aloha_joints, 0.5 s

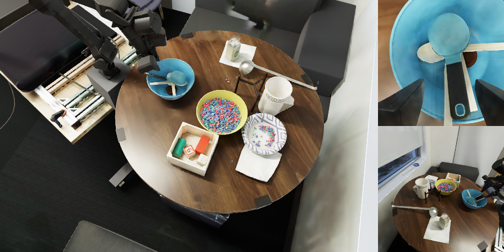R joints 25 54 44 -56 -3 -23, 190 98 115, 35 22 -91, 73 -67 12, 44. Camera 702 -289 872, -31 33 -89, 74 68 0
[0.436, 0.938, 0.772, -0.981, -0.052, -0.407, 0.51]

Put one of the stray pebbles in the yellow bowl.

[0.267, 0.739, 0.591, -1.244, -0.034, -0.201, 0.23]
